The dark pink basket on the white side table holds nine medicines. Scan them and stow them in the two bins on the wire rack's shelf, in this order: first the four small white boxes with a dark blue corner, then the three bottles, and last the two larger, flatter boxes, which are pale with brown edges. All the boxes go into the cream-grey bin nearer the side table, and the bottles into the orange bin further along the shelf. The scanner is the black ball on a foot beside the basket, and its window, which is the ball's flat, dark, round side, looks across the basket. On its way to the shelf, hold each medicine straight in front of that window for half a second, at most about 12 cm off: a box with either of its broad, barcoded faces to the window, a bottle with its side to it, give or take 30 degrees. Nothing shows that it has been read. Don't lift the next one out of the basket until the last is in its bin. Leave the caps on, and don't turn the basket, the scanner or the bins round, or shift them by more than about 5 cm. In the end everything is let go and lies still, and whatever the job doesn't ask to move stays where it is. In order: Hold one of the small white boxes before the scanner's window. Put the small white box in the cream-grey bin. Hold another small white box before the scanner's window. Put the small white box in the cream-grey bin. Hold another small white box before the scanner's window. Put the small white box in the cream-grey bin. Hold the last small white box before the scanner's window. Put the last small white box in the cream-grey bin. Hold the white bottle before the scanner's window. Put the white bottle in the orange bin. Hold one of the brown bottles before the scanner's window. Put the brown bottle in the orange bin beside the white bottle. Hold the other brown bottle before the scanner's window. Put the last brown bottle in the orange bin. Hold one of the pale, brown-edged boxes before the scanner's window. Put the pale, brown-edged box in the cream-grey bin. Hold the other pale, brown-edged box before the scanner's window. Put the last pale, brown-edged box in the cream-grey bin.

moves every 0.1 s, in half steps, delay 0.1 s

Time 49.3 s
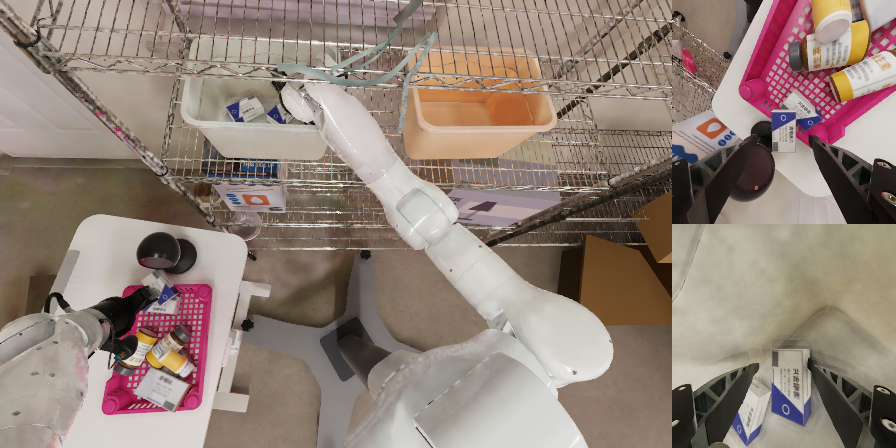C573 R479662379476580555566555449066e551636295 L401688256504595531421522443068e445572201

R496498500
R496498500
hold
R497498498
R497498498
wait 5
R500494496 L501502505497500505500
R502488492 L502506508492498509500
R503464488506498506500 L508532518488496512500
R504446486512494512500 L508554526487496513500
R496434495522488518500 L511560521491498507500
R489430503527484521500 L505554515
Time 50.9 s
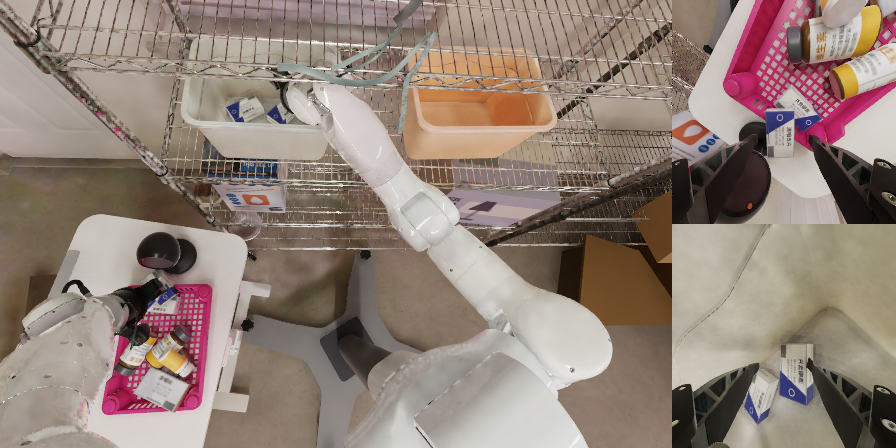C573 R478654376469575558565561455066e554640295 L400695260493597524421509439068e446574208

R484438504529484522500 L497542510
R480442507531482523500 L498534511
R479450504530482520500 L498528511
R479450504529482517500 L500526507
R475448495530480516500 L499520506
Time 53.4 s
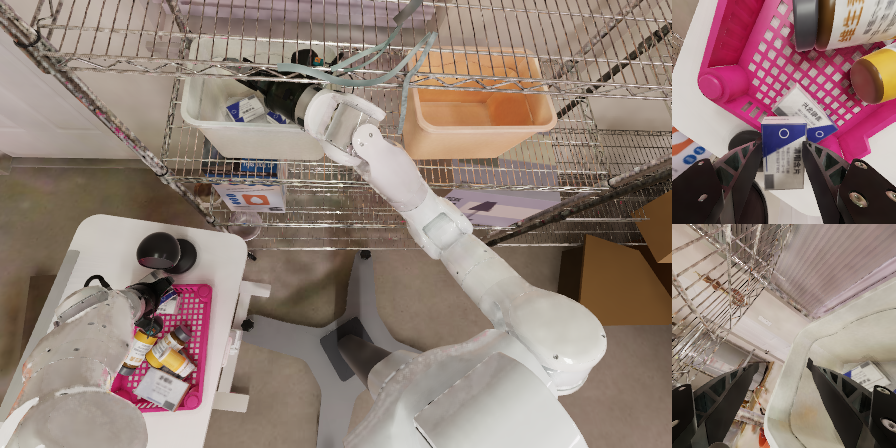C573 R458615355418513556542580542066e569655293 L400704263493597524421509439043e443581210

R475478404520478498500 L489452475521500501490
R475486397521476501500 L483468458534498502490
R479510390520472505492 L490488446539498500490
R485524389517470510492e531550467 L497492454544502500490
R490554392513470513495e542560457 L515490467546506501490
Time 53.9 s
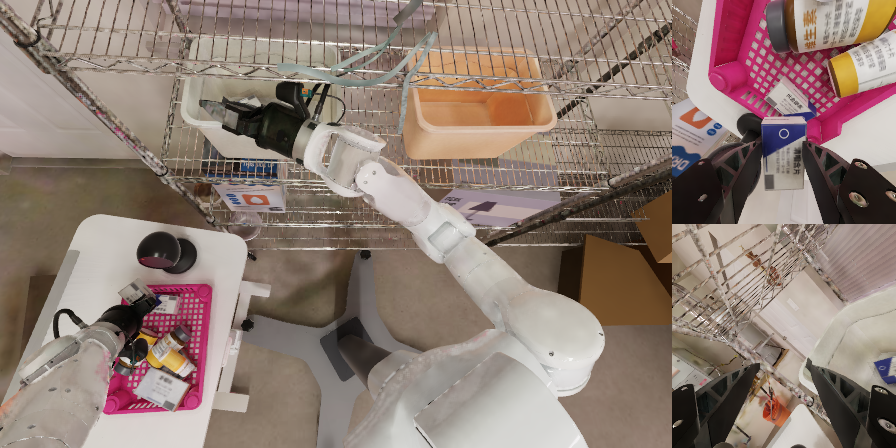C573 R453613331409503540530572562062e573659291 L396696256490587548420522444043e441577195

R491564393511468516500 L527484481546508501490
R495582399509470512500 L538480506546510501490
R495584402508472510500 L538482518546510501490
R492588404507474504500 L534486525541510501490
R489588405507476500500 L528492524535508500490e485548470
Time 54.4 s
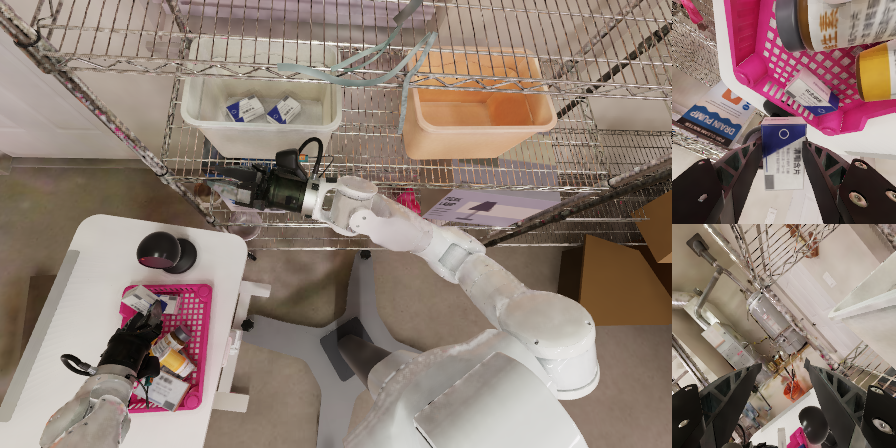C573 R451630305402489514503567574059e583670282 L402691255493561579416539463043e437584177

R482584408508478495500 L517494519525504501490e490536485
R479582413505480491500e499518474 L509496512516502500490
R482558436504486493500e492514479 L505496508507502500490
R484540456501492494500 L502498504
R491518481 L502498504
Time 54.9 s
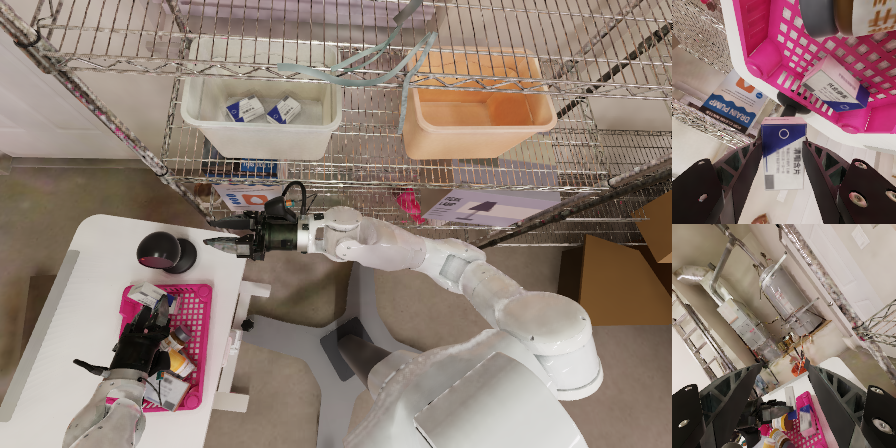C573 R447648285400493497494563577059e586674276 L405690258495547588415544472043e435591173

R498508492
R500502500
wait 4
L502502501497504498490
L502502501495508497490
L501504505487514495490
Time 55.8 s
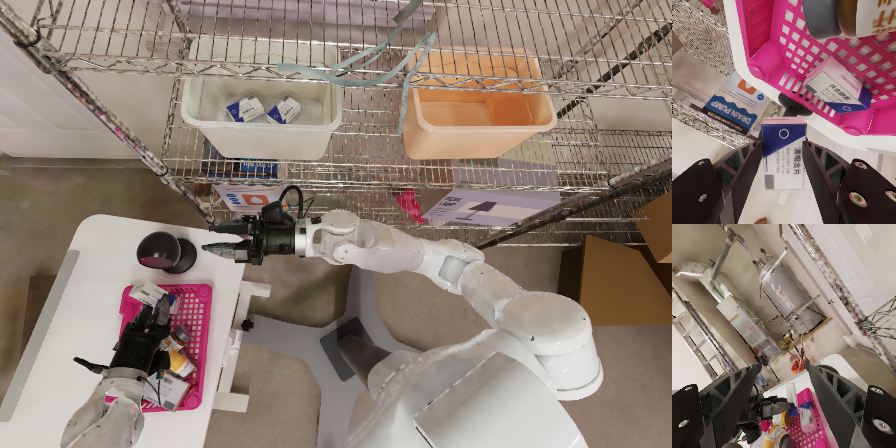C573 R446649284400494496494563577059e585674276 L405691258498548588414545474043e435591174

L501508505479520492490
L501506510475526492490
L500508507471528490490
L499508509473526491490
L497508510475524492490
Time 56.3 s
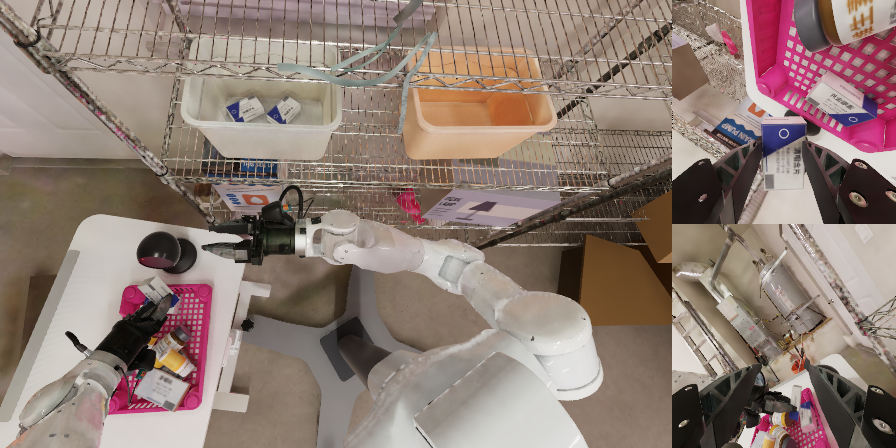C573 R446649284400494496494563577059e585674276 L407693260520565573414548482043e434589184

L499506506482518494490
L495502504489512498490
L498502499496504500490
hold
hold
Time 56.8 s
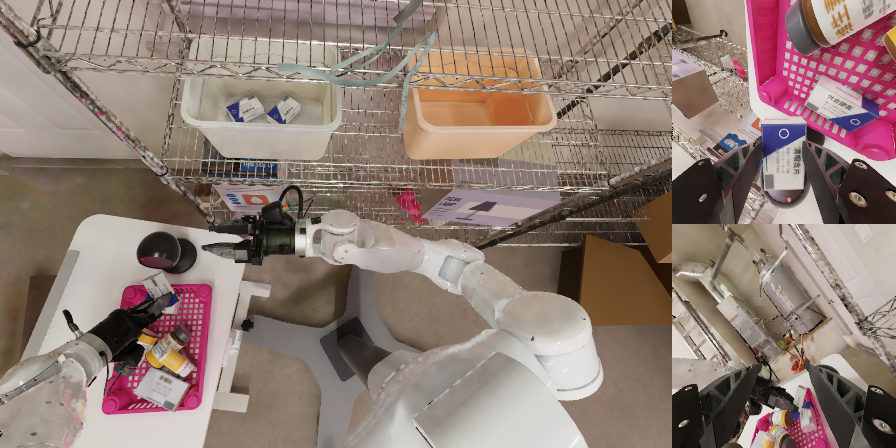C573 R446649284400494496494563577059e585674276 L407694261531572562414549486043e434590193

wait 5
R496508491501498498500 L505492503503500506490
R491518483502496497500 L511484504506500513490
R474526469503494495500 L529460510512500526490
R462530459505492496500 L541442513515500537490
R448524462503492495500 L560420520519500539490
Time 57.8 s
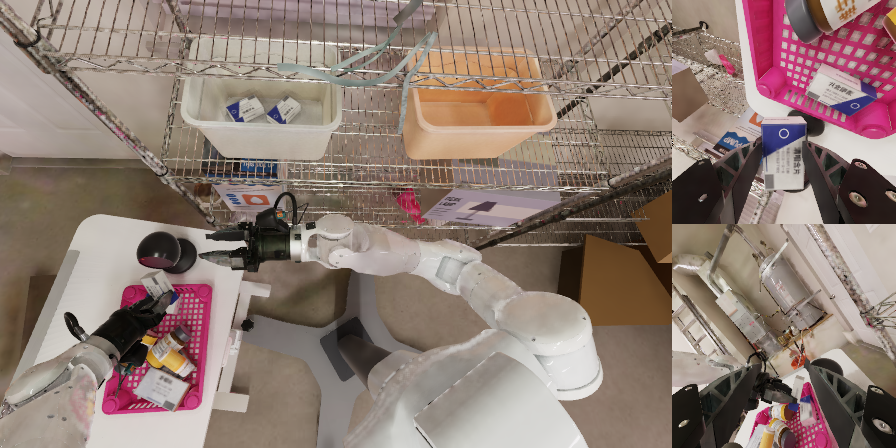C573 R443654279400497493493562578059e583674276 L409689262518571568407535488043e438582188

R441518474 L569410520519500542490
R444506485 L570412518517502538490
R454506491 L567420516516502532490
R462500498 L545446510510500522490
R466498498 L531468507505500515490e532468509
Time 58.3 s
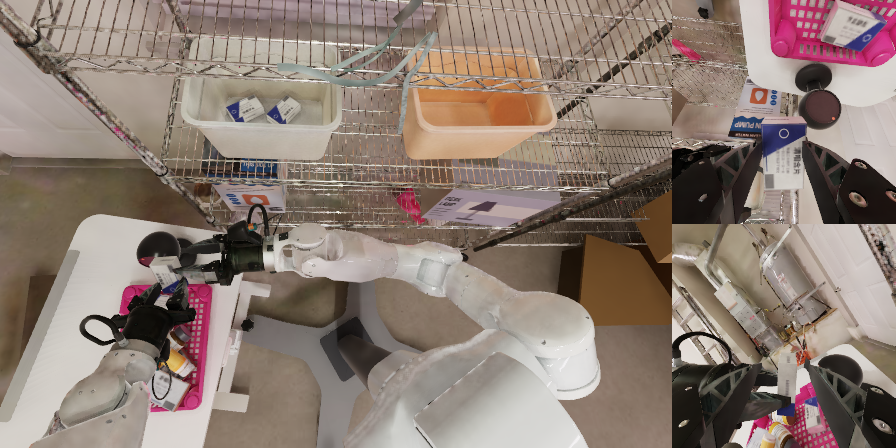C573 R430657273400499491492562578059e571673274 L423667267495562579401504490043e451562182

R477496500502500501491 L513488501502502508490e516484512
R484496500502500501491 L505498499
R491498499502500501460
R494496499502498501460
R497496501500500500461
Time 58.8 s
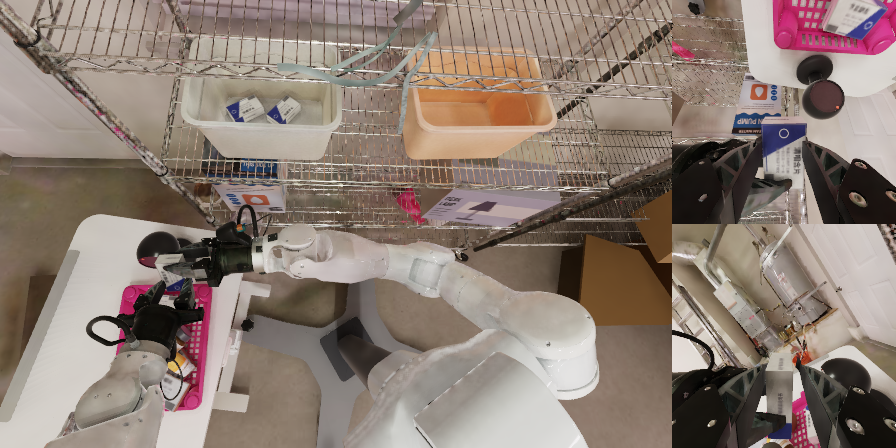C573 R425657273400499490492561579024e567672274 L425664268492560580400499491043e455558182

R499496502500500500477e497504494
R499496502500500500477
R499496502500500500477
hold
R500496500
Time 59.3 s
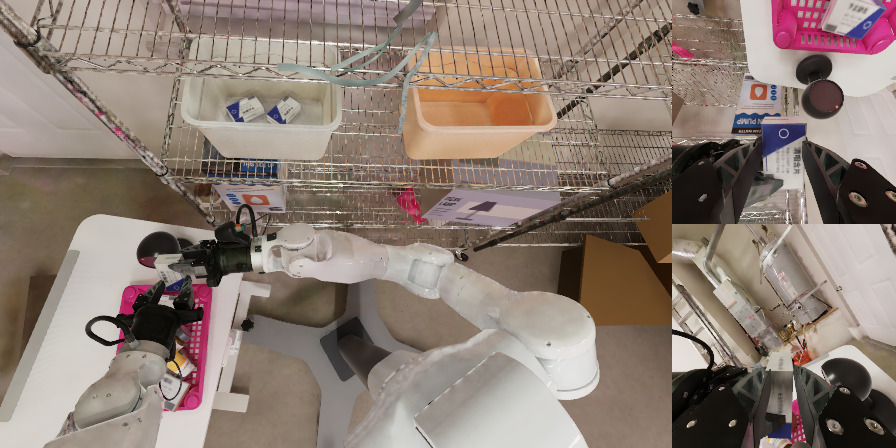C573 R425657273400500490492561579023e566672273 L425664268492560580400499491043e455558182

R500496500
R499496502
R499496502
R499496502
R499496502
R500496500
R500496500
R502496501
R500496500
R500496500
R500496500
R500496500
R500496500
R500496500
R500496500
R500496500
L503500499500500500527
L501498498500500500527
L502492489501498498523
R500504500 L494484483500496500505
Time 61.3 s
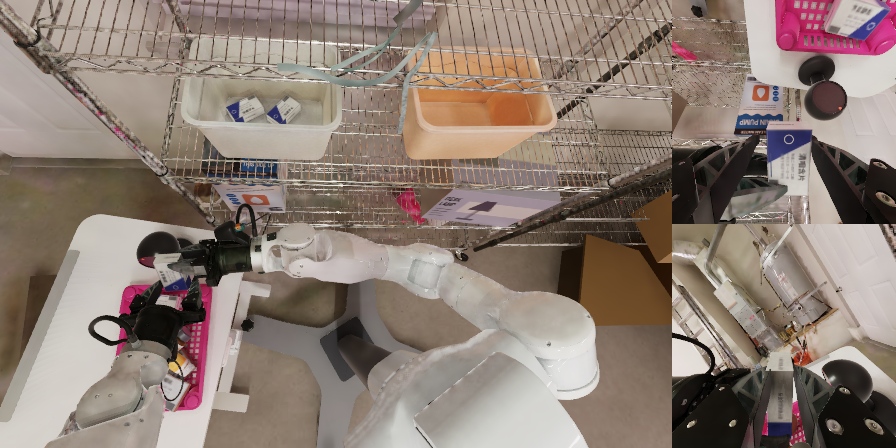C573 R425656273400500490492561579023e566672273 L427665267493560580400500492066e456558182

R512500503 L491476464497486498500
R524494507500502500490 L490470450494478494500
R538476527495508501490 L489478452492472493500
R545460538489514503490 L487488460491468492500
R538434565485524505490 L488498470489466491500
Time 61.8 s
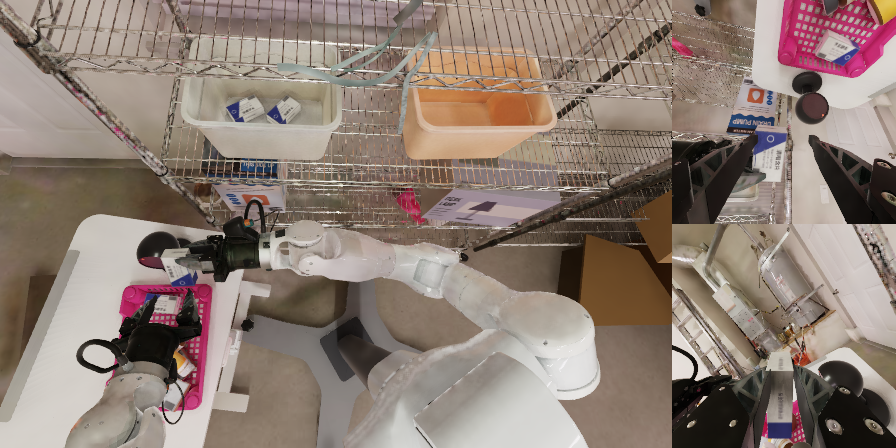C573 R431652278400499496496564577023e569673273 L426661257483566573404505474068e464552177

R529420577484530504490 L485500477490466489500
R522410588485532505490 L487504483492466490485
R518412587488532505490 L486504485491466492485
R518412592495530501490e455488497 L488508488489468491491
R519410593498528499490e451480504 L487508490489468491500
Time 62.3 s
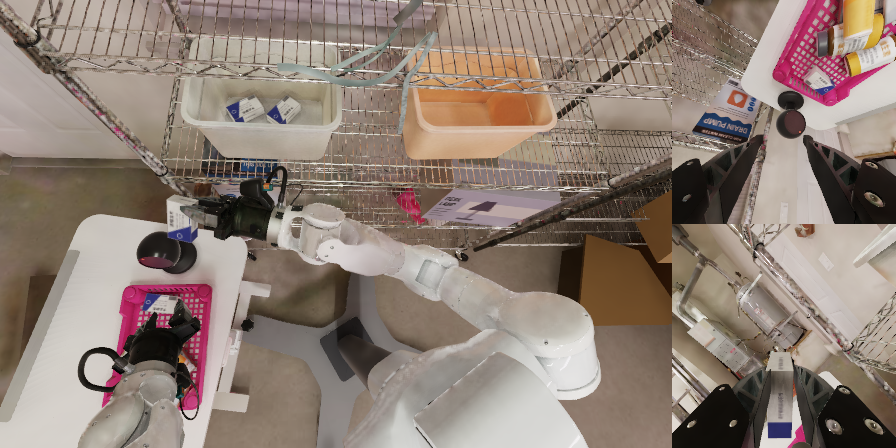C573 R437633298402497522513572569023e567673273 L423663252471574560415509448054e469549177

R526416597501528498490 L487512490489466491500
R528420598505526496490 L487514490490466489500
R532434603503520495490 L488514493488468488500
R533442605502516497490 L482512494489468491500
R535466609499514502490 L481514496489468491500
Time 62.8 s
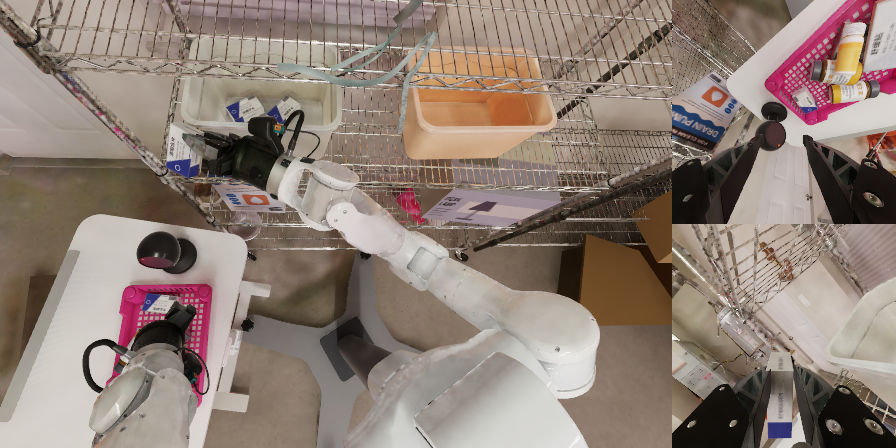C573 R444613323409499542530570565023e559666278 L421667249464583542435510425054e469549181

R534482608494510506490 L484516495490466489500
R531502609485506510490 L481522500490468489500
R530510606480506514490e498490508 L480530502488468488500e478514550
R528528605471508513490e490494501 L472552511488468488500e460530567
R527538600465508512490 L464568521488468488500
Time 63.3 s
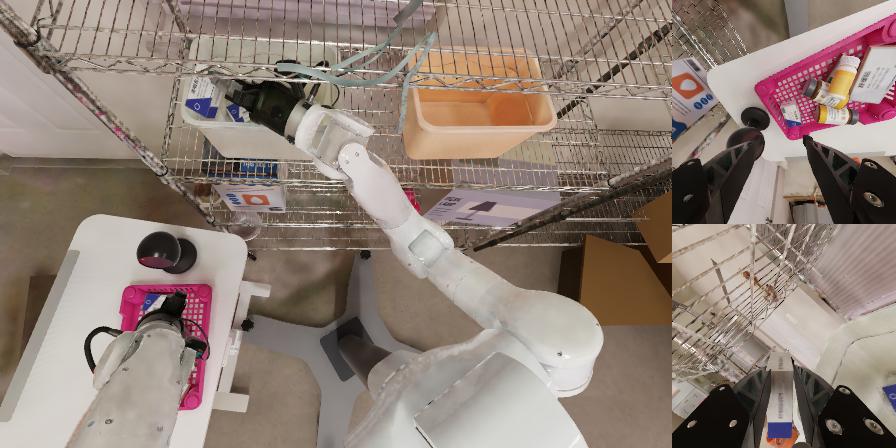C573 R452610350413496549528579555023e559660284 L418674248465591523460507408054e464552191

R525544584464508506490 L463576523488468488500
R521548571461510503490 L464574525489468491500
R514550550461510495490 L469562521491472492500
R514550539462512494490 L474548517491478495500
R510546527464512490490 L479530511495484497500
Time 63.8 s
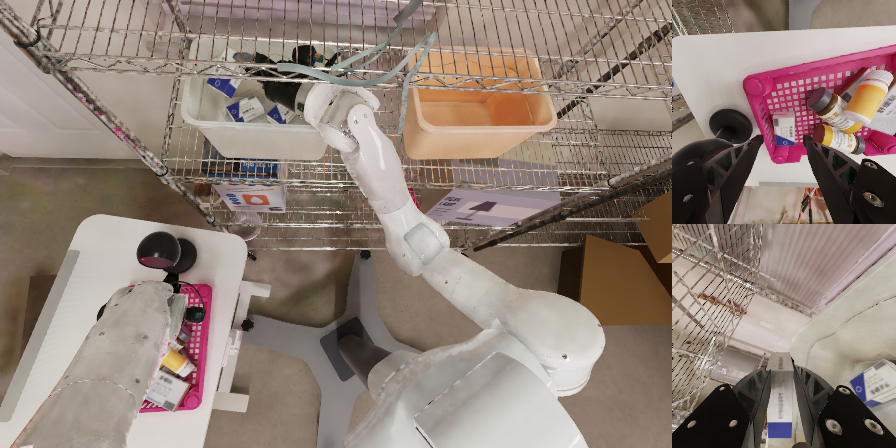C573 R457621368418512556529593524023e555657285 L412692253470595505485500401054e453565208

R508550521464512486490 L486520508497490498500
R506546513465512484490 L491508504498494499500
R506548510465512484490 L495500501
R500548507465510484490 L496496500
R502550508466510482490 L496498500
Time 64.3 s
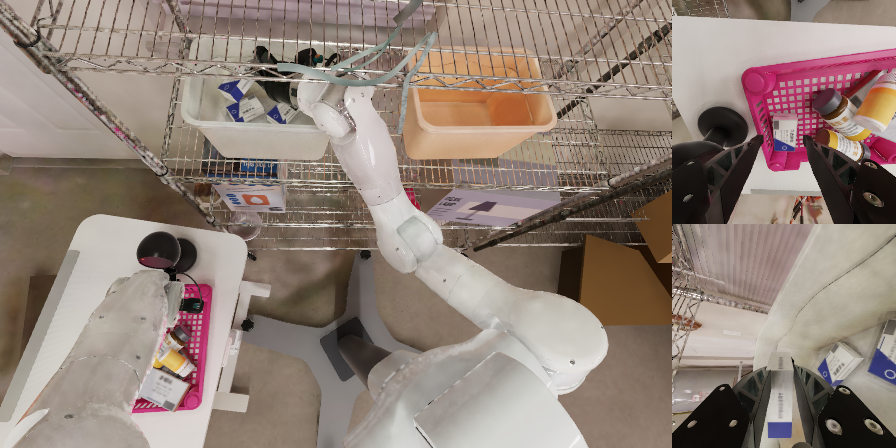C573 R460633373428540557542590490023e548650286 L410696255472596501491499400054e451570212

R499554506467510481490 L496498500
R497558505466512480490 L496496500
R492558505469510482490 L496496500
R491556507475508483490 L496496500
R491550507482506487490 L496496500
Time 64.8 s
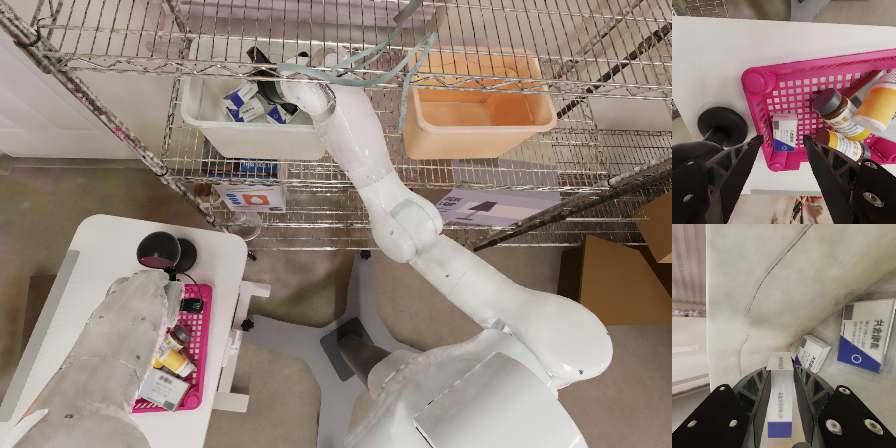C573 R459646375442565548553576462023e543636289 L410696255472596501491498400054e451570212

R490540506486504492490 L496496500
R490534506490502494490 L497498501
R490532508494500494490
R491526507
R492522505497500498490
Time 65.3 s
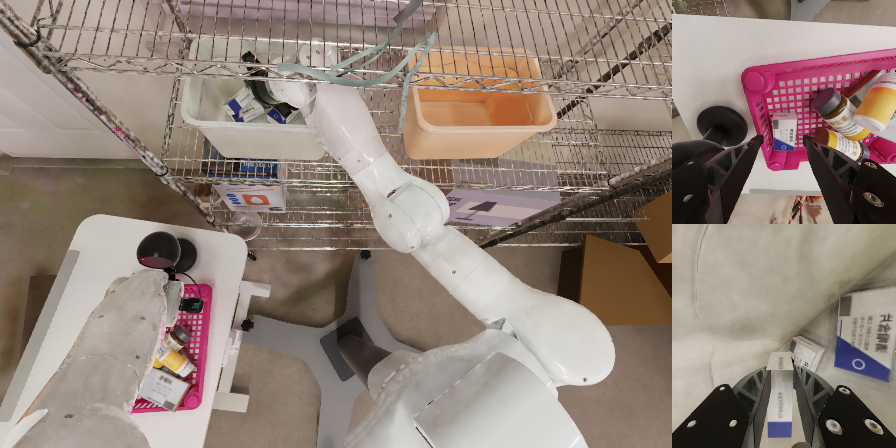C573 R456654377447572544556569455023e541625291 L410696255472596501491498400054e451570212

R496514502497502498526
R500510500498502499526
R501506498498500499522
R501506498499500497505
hold
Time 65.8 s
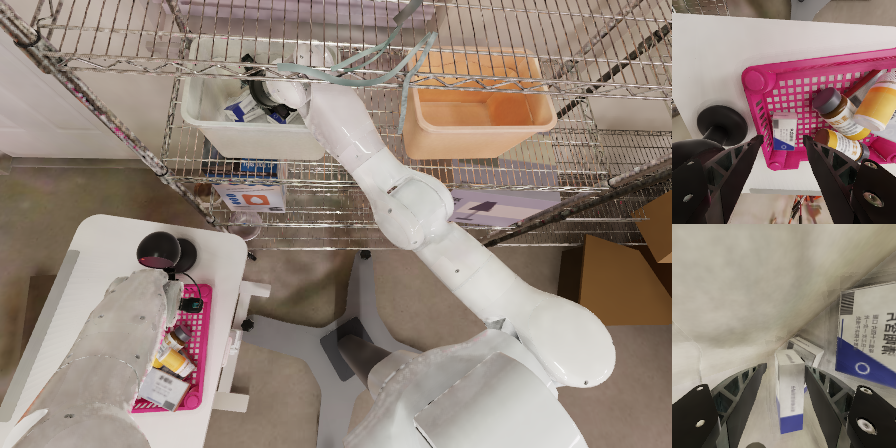C573 R455656377448573543557568453047e541620291 L410696255472596501492498400054e451570212

R500504500
hold
hold
hold
hold
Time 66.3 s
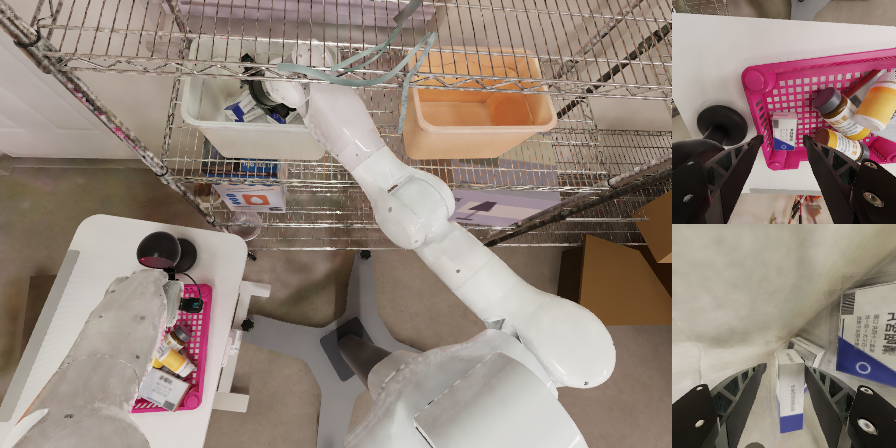C573 R455656377448574543557568453048e541620291 L409696255472596501492498400054e450570212

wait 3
R504496498502498501500 L494510499499500497500
R508490495 L490520497500502496500
R512474491504498505500 L490538494499502495500
R514458488509494508500 L488548493497502494500
R513448487521488512500 L489544496499502495500
R511440490529486515500 L489534498
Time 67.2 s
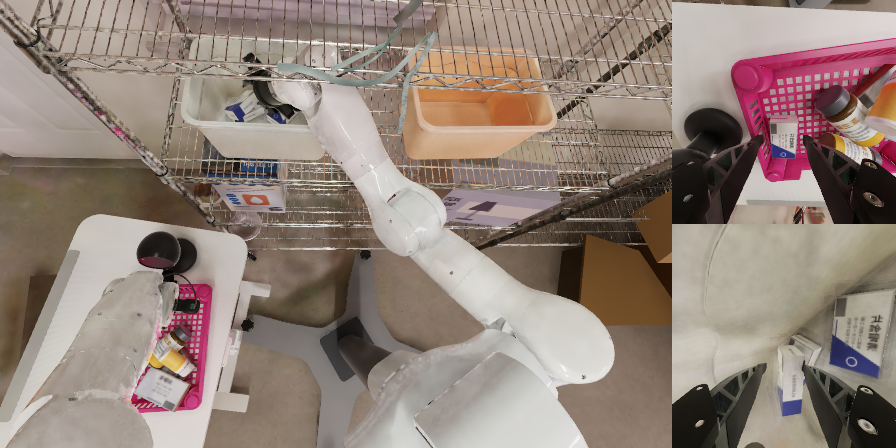C573 R458650375443568546557573462048e543633290 L406703254475597500490498401054e448575214

R505442491532484517500 L494528499
R501446494532482517500 L495528497
R499454495532482517500 L495526497
R497456494533482515500 L495526497
R496460491534482513500 L497526498
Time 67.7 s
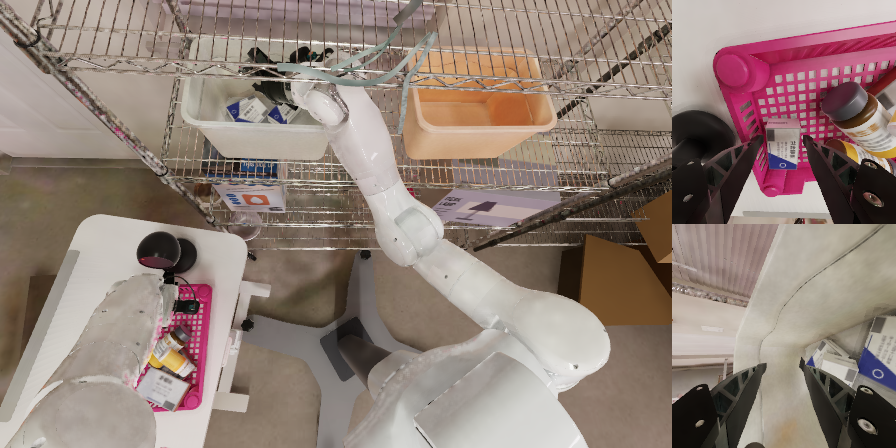C573 R458638374428547552550586491048e548646288 L405709254476597501490498401054e446580216

R496458491534484513500 L497526498
R494460490535486511500 L497522498
R494460487535486511500 L497518498
R493458480537488508500 L497512498499502497460
R495454474538490506500 L499508497499502497460
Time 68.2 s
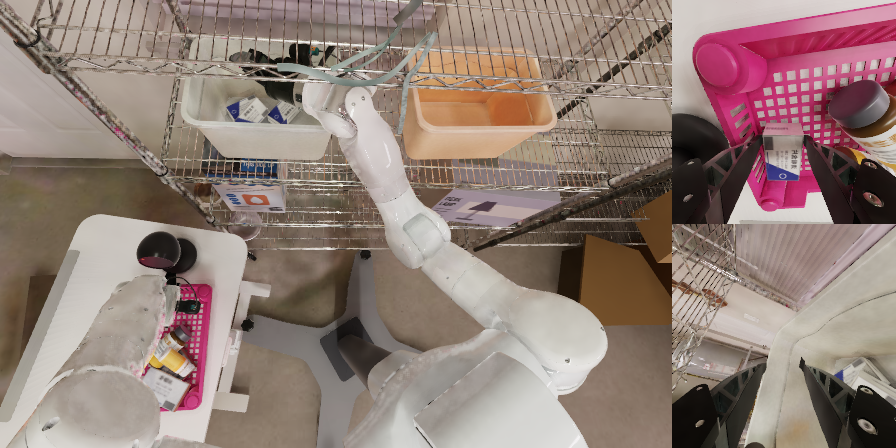C573 R457626371417521552539589525048e555653288 L404714254476597501490498401048e445584218

R492448455537496501500 L499504497500500500460
R494450443536504498500 L502504497500500500460
R491458444527504497500 L505506496501500498460
R496474456516506496500 L505504496
R499486478508504498500 L503504495
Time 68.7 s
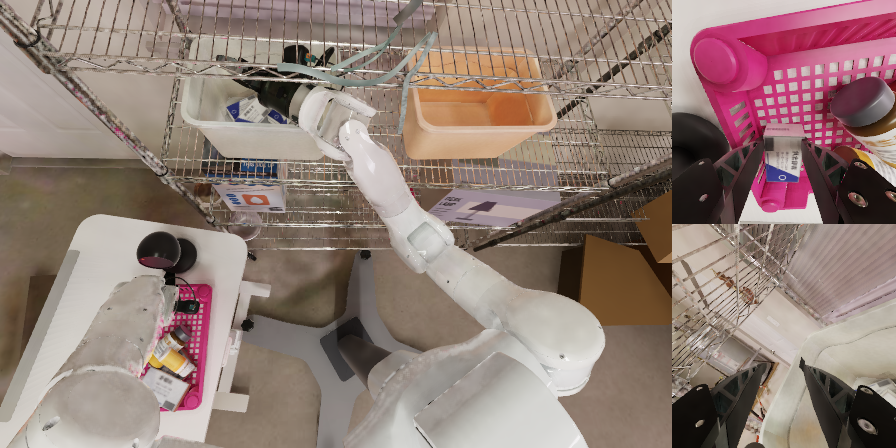C573 R455615361417506556539578549048e558658286 L403714255476597501490499401042e444584218

R498494487 L503504495
L503504495
L503504495
L503504495
L502504497
L502504497
L502502497
L502502497
L502502497
L502502497
L502502497
L502502497
L502502497
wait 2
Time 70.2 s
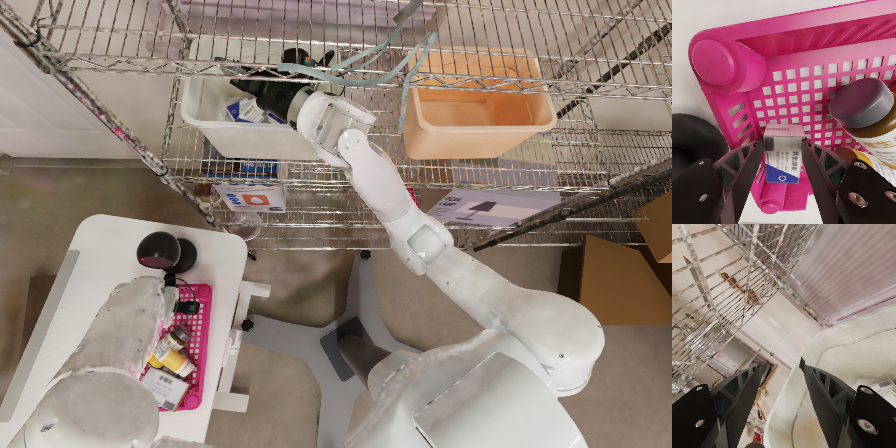C573 R455614358418505557540576551048e558659285 L404714254476597501489499401042e444584217

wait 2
R498494485503504499500 L500490500
R496488472508508498500 L500480500
R489480436514512496500 L499456506505498503490
R490480415515518498500 L496436511511496504490
R480486393519514504500 L497444512526492506490
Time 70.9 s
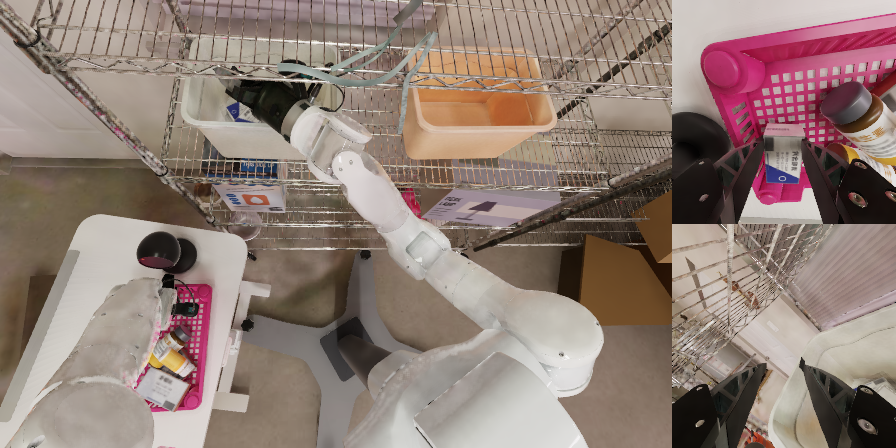C573 R455612351423503564546572552048e557661282 L405709253477597502490500400042e444581214

R478498392520512509500 L497460512537488508490
R472518390519504518530 L503474506541486506490
R467528387520496526530e519552432 L504478514545486506490
R465550391518486529518e530554430 L505482512548488505490
R463558390515478534500 L506482510547492502490
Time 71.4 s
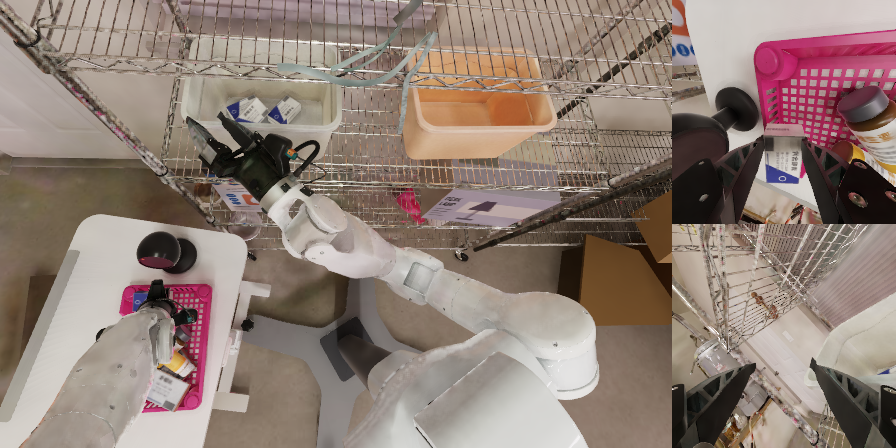C573 R449614324428479566537569562075e559672268 L405701256470590533500534406042e442576197

R468570402507474532500 L504480509548496501490
R467576406503468527500 L504476509549500499490
R474576417494464522500 L503472506547504495490e489526436
R481578426488462516500 L503468506546506490490e494524443
R488566437482462510500 L501462503543508486490
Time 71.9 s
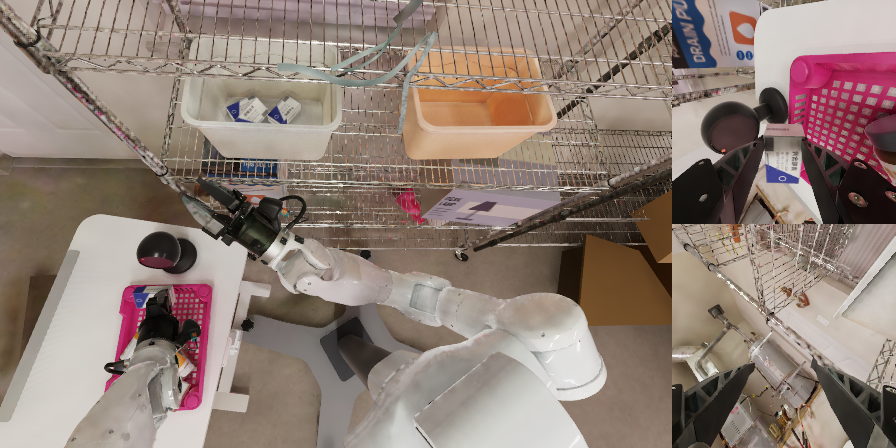C573 R441630299421457545499573568077e567680257 L408696258473569567503571429042e438582179

R491562444479460504500 L498460499542508483490
R496554449478460501500 L497460498537506480490
R498552457478462498500e520508486 L497464494531502479490
R498548460477464496500e516506489 L493470496522500487490
R499546462475464495500 L492480498512500491490
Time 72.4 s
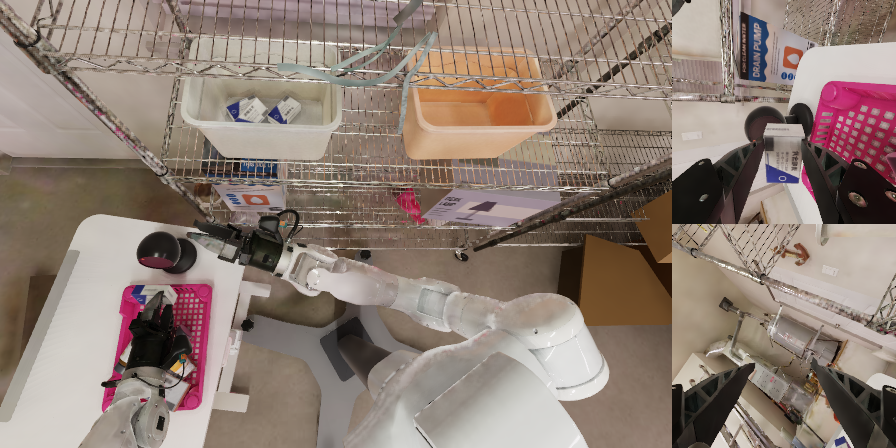C573 R440645285410462522475585547077e574683254 L411688257488547588515588455042e437588169

R500542465474464494500 L490486501506500497490
R499542467475464492500 L487490502
R499540467476466493500 L491492504
R498538471477468491500 L491492504
R498526480483476493500 L491494504
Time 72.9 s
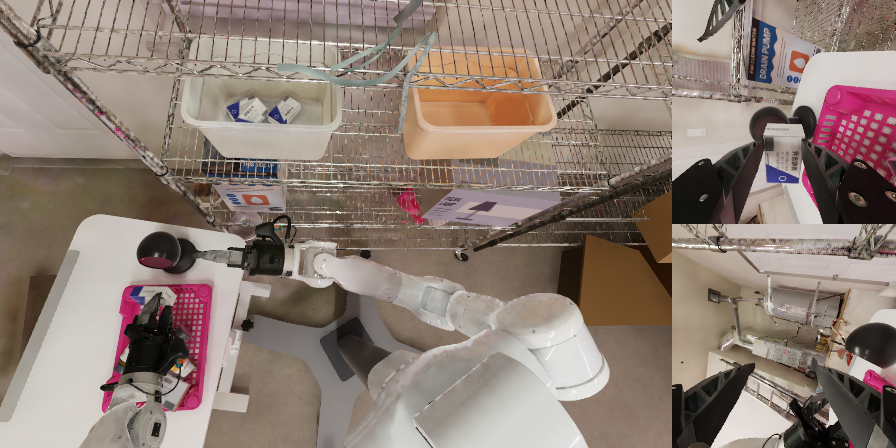C573 R440655275405470499470594516077e577683255 L411687257490544589518589458042e437588167

R499518490489484496500 L491494504
R499510495495492497500 L491492504
R499504502 L491492504
L491494504
L491494504
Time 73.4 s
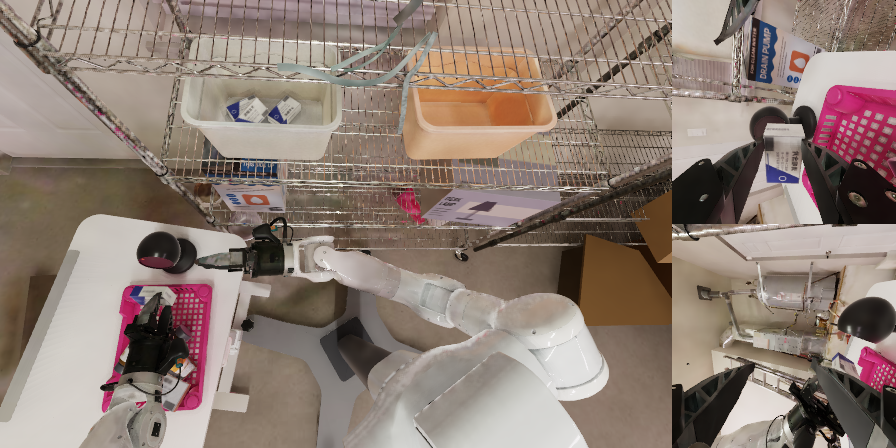C573 R439659273404473491472596507077e576682257 L411687257490544589518589458042e437589167

L491494504
L492494502
L492494502
L495494501
L495494501
L494494503
L495496504
L495496504
L495496501
L496498500
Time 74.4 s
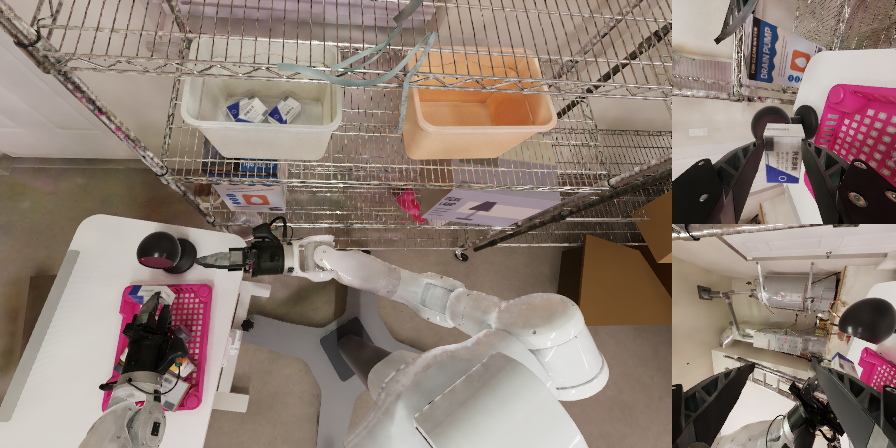C573 R439658273404473491472596507077e576682257 L410686257490544589518589459042e437588167

L496498500
L495496501
L495496501
L495496501
L495496501
L495496501
L497498501
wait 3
R498502496497498501500 L507490500503506502490
R499504495496496500500 L514484499505512503490
R497510489492492498500 L533472496508524507490
R496514486491488495500 L546458493511534509490
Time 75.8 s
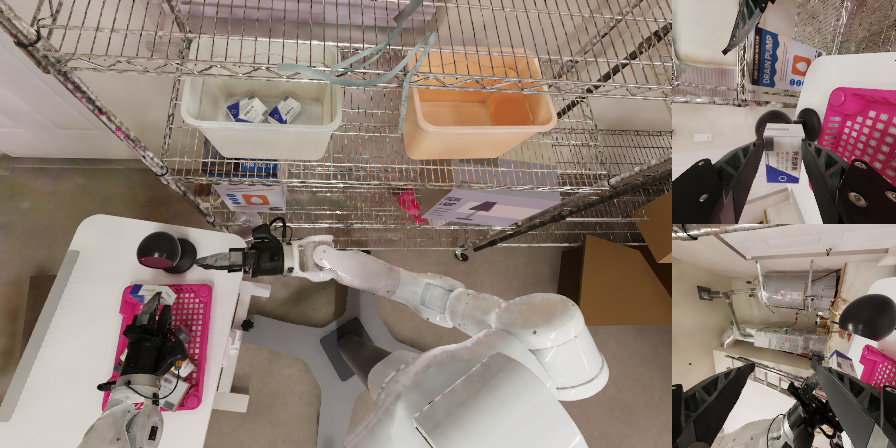C573 R439659272404473489472596504077e576682257 L413684257495541591513591460042e437587167

R494520483488484493500 L553450492511538509490
R493522480485480494500 L553448492513540510490
R488524477483480493500 L552448494514540508490
R482524475483480493500 L546450493512540507490
R471518471485480494500 L538456495510536506490
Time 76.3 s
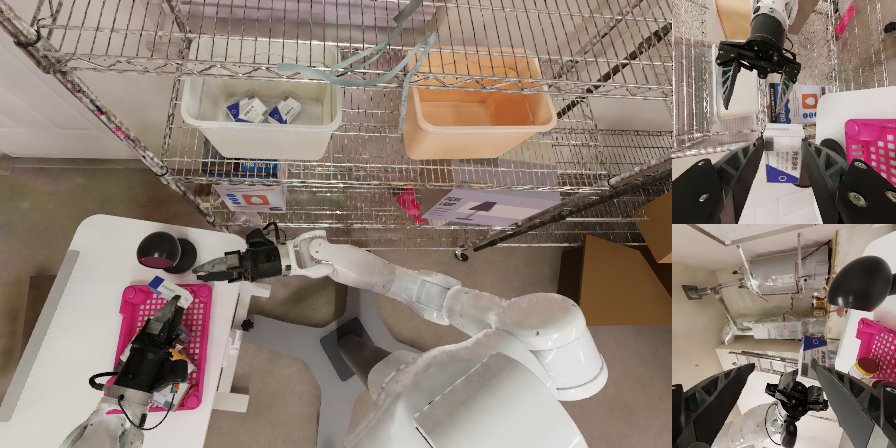C573 R437664266406476475479597486077e572681259 L429670255529530591491595471042e439583168

R462514470488482493500 L530462497508532507490
R461506475493488496500 L519476500507522504490
R463502480497494498500 L511484502505514503490
R467500485 L505496499502506501490
R472498488 L503498499
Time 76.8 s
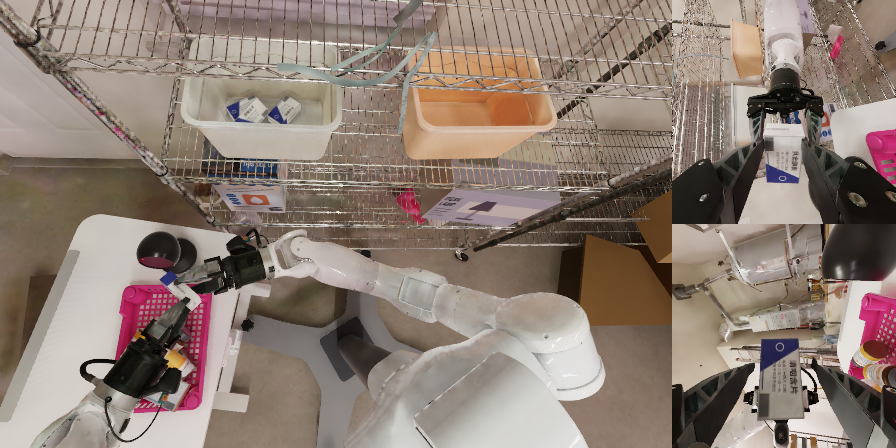C573 R429664260408477468483596478077e563678259 L433664255544526586483596479042e439582168

R476500493 L500500500
R477498491
R483500493498500499492
R490500494498500499492
R494502499500500500460
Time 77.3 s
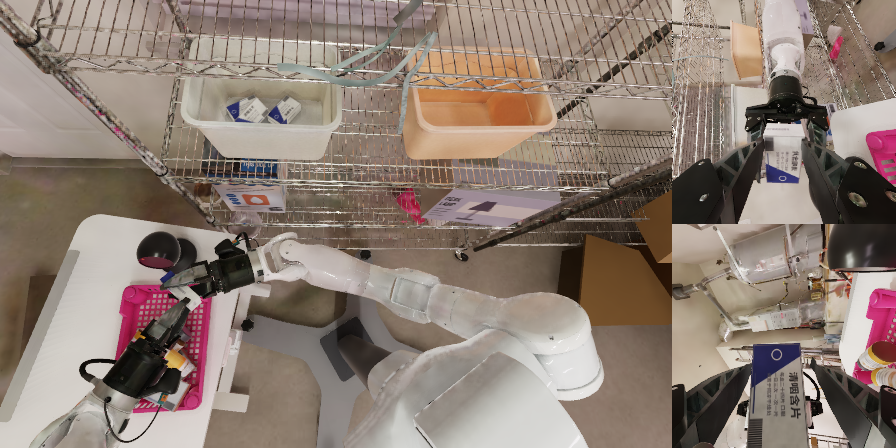C573 R424664258408477468483596478072e558676259 L433664255544527586483596479042e439582168

R496500500500500500460
R498502499501500498460
R499508497499500497460
R499508497501500498460
R499508497501500498460
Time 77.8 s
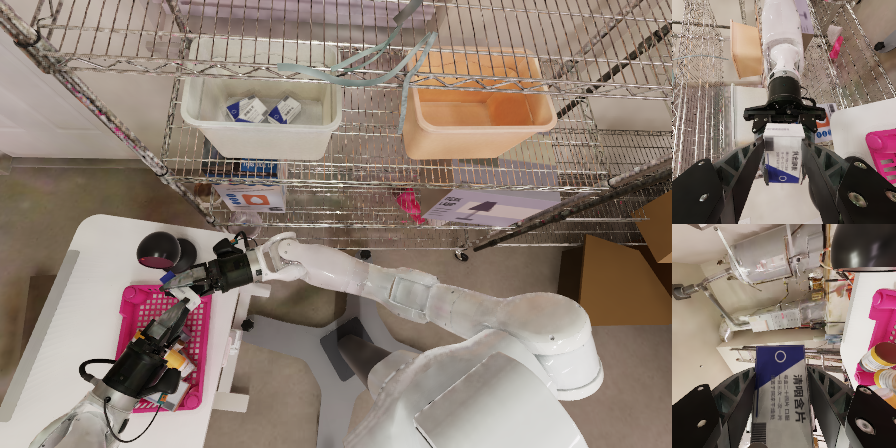C573 R423663259408476468483596478046e558676259 L433664255544527586483596478042e439582168

R499508497
R499508497
R499508497
R499508497
R499508497
R499506497 L501500498500500500528
R499506497 L501500498500500500528
R510502506 L493496484498500499524
R522492518500504500490 L482494471498498499505
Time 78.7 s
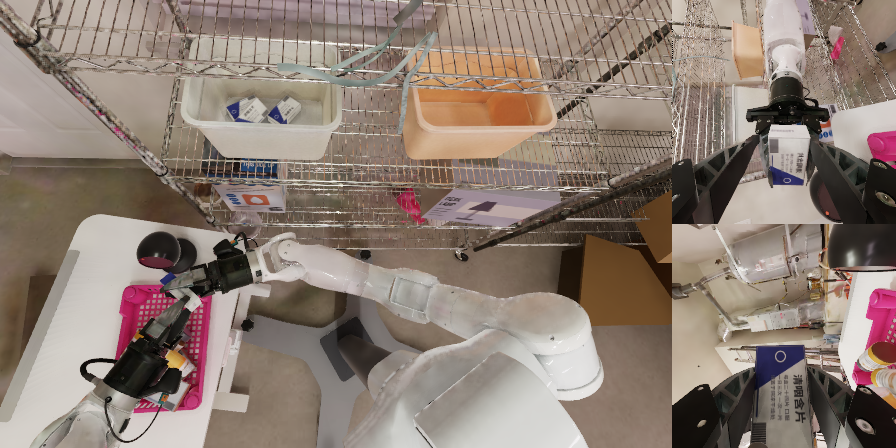C573 R423664258408478467484596479046e558676259 L434663254544526586484596479066e440582168

R529472541507514500490 L467496450494486494500
R532454556514522499490 L458498433489476487500
R531432574522532499490 L463504441485470482487
R527426581525536496490 L471510455486466480487
R524418581527538497490 L480514467487466478492e516478493
